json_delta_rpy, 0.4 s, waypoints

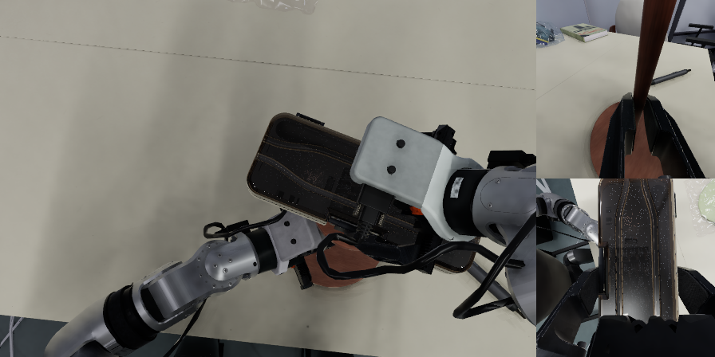R 260 -47 306, 13 56 -82, 97 -25 -1, 80. L 264 -49 104, 44 -86 -27, -89 -46 0, 11. Camera 146 30 833, 21 3 -98, 13 -99 0

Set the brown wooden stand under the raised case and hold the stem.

{"right": {"position": {"x": -0.2, "y": 0.0, "z": -3.8}, "rotation": {"roll": 0.0, "pitch": -0.1, "yaw": -0.1}, "grip": 0.46}, "left": {"position": {"x": -0.5, "y": -1.4, "z": 0.0}, "rotation": {"roll": -0.2, "pitch": -0.1, "yaw": -0.1}, "grip": 0.00}}
